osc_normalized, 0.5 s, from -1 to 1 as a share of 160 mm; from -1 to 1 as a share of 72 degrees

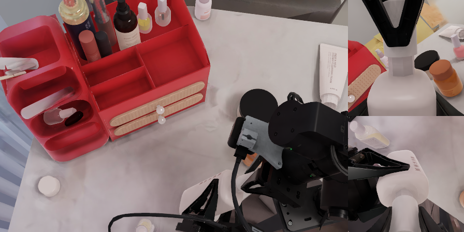R 54 -125 195, 5 54 -84, 80 -53 -29, 25. L 52 -88 141, 83 -56 -3, -49 -69 -53, 47. Camera -39 24 829, 34 -8 -94, -23 -97 0

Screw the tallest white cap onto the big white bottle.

[-0.003, 0.000, 0.002, 0.000, -0.002, 0.001, 0.00, 0.000, -0.002, 0.003, -0.003, 0.003, 0.001, 0.89]
